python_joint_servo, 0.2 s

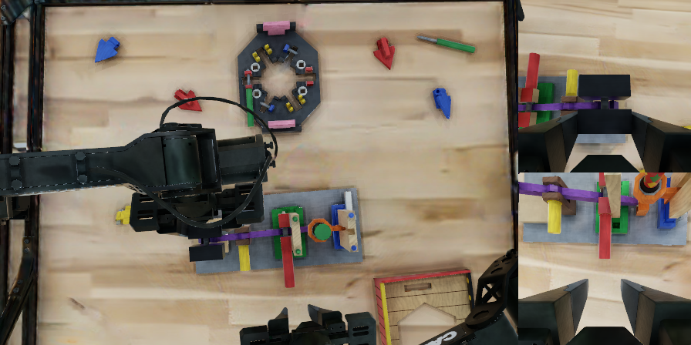R joints 30 135 127 -84 20 -65, -170 -39 121, 31 14 -94, 11 -99 -11, 33. L joints 7 110 84 -67 30 -87, -47 102 125, -51 -4 -86, -7 100 0, 50. Camera 3 -4 870, 5 3 -100, 0 -100 -3
right.servo_j([0.522, 2.352, 2.214, -1.468, 0.354, -1.129])
right.gripper.move(0.033)
left.servo_j([0.118, 1.915, 1.473, -1.166, 0.526, -1.520])
left.gripper.move(0.050)

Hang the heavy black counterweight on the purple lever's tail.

right.servo_j([0.524, 2.334, 2.194, -1.461, 0.353, -1.130])
left.servo_j([0.118, 1.917, 1.461, -1.149, 0.526, -1.521])
left.gripper.move(0.007)
